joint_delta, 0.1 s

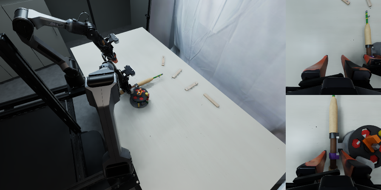R joints 69 124 -86 -28 51 87, 239 83 40, 40 -1 -92, -3 -100 0, 38. L joints -1 68 -36 3 40 -10, 247 270 131, 40 0 -92, -1 -100 0, 37. Camera 14 -423 688, 33 51 -79, 84 -54 1

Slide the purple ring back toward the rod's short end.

R502491495505512488505 L500500500500500500499
